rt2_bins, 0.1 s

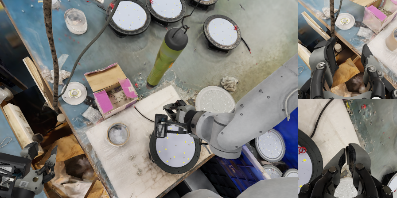R 362 -87 112, 60 10 -79, 75 -40 52, 5. L 442 302 159, 65 -64 -40, -70 -71 0, 39. Camera 329 166 748, 14 -31 -94, -53 -82 19

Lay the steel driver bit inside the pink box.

0 128 133 129 129 126 127 255 128 128 128 128 128 128 174
